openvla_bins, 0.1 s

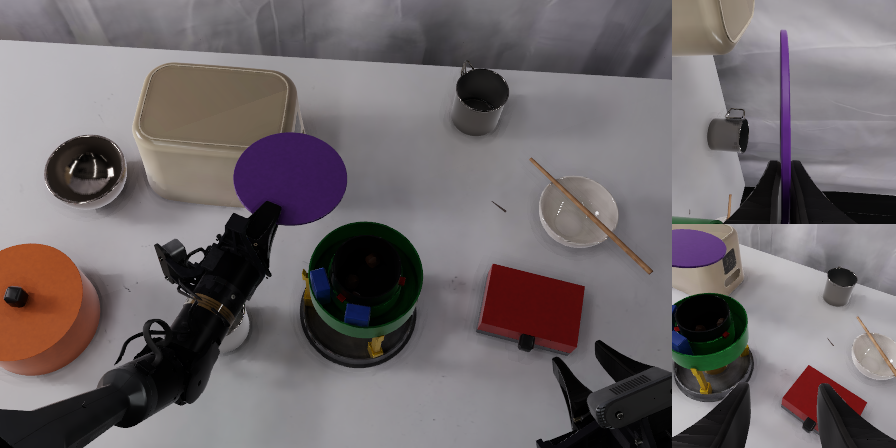R 230 131 654, -27 -51 82, 93 -35 10, 36. L -83 -11 861, 41 -76 50, 5 -53 -84, 4. Camera 981, 0 -44 -90

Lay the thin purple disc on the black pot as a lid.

128 128 128 128 128 128 95 136 135 123 128 132 135 0
